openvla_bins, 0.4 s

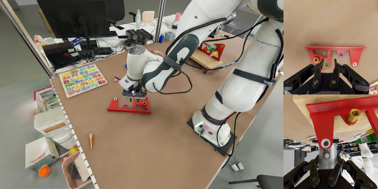R 554 -557 1113, -78 61 -13, 55 57 -61, 65. L -47 37 753, -9 63 77, -100 -7 -6, 43. Camera 669, 7 -65 -76

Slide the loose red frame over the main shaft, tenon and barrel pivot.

127 128 129 128 128 128 71 128 128 128 128 128 128 126
